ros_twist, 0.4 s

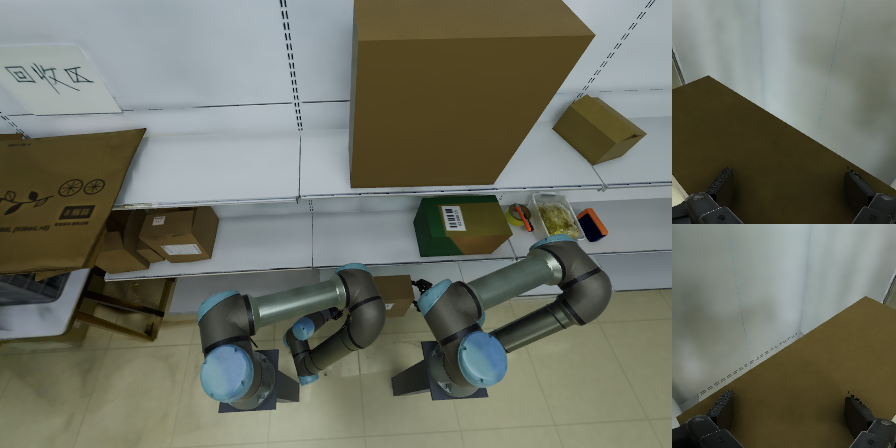R 354 -305 449, 57 63 -53, -68 -1 -73, 88. L 352 -11 449, 60 -59 -54, 67 1 74, 88. Camera -87 43 1757, 53 -2 -85, -5 -100 -1

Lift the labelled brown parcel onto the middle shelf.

right_twist: {linear: {x: -0.014, y: -0.024, z: 0.052}, angular: {x: 0.00, y: 0.00, z: 0.00}}
right_gripper: {position: 0.088}
left_twist: {linear: {x: -0.014, y: -0.024, z: 0.054}, angular: {x: 0.00, y: 0.00, z: 0.00}}
left_gripper: {position: 0.088}
